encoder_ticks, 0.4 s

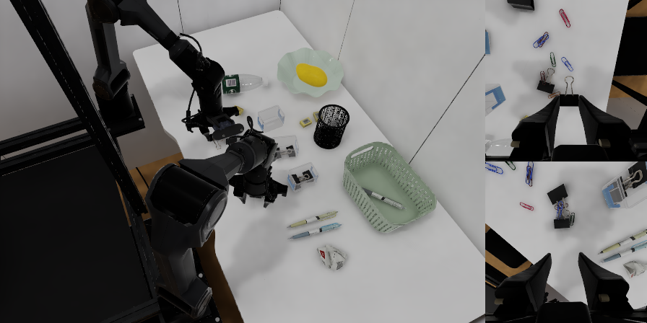R joints 35 97 -53 -2 51 -18, 228 -145 72, 0 0 -100, 81 -58 0, 47. L joints -46 100 -56 4 50 43, 212 95 55, -1 2 -100, -100 3 1, 32. Camera 38 -514 883, 21 50 -84, 92 -40 -1
2448,3147,1443,2030,2630,1842,47,1525,3189,1410,2092,2614,2536,32

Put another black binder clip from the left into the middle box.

2448,3147,1443,2030,2630,1842,47,1524,3171,1391,2085,2643,2539,20
